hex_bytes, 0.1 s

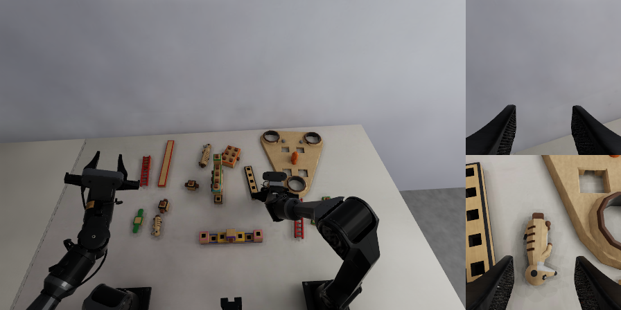R 135 824 462, 7 74 67, 100 -2 -7, 50. L -341 499 385, -13 -5 99, 87 47 14, 46. Camera 887, -2 79 62, 100 3 0

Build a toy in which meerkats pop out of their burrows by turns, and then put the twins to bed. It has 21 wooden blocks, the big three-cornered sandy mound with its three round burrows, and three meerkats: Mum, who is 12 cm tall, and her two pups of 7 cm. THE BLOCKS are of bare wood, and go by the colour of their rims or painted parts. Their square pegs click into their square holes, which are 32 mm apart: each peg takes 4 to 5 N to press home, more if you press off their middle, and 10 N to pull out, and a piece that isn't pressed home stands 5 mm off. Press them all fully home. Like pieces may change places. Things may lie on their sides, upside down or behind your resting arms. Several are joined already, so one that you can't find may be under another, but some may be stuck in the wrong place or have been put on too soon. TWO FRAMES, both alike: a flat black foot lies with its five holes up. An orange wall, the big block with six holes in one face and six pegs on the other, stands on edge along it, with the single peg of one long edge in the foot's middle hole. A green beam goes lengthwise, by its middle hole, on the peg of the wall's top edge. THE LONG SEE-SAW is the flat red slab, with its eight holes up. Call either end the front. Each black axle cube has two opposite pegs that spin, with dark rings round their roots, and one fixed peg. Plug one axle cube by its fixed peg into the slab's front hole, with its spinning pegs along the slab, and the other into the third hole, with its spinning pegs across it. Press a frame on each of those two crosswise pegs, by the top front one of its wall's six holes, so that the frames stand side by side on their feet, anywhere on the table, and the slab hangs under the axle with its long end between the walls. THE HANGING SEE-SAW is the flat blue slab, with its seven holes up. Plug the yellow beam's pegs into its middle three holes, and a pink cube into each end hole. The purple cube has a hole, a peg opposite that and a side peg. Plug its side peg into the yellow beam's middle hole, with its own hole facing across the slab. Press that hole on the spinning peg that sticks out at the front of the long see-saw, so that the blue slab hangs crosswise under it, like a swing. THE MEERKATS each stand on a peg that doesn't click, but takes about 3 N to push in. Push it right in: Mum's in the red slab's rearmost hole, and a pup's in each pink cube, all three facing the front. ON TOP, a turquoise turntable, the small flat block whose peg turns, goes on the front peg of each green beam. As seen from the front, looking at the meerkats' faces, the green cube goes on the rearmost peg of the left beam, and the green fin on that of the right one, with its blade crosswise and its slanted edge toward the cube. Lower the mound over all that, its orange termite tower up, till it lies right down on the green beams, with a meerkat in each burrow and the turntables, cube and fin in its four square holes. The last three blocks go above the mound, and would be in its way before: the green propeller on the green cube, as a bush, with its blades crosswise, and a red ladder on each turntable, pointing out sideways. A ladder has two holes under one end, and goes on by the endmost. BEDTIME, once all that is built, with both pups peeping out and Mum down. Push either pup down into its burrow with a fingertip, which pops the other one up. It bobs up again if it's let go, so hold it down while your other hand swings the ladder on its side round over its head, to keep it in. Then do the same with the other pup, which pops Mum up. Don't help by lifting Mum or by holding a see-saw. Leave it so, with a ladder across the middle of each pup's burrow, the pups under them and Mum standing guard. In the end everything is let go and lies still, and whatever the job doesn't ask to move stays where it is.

7FA80181580080080080D8008008008008008008B8
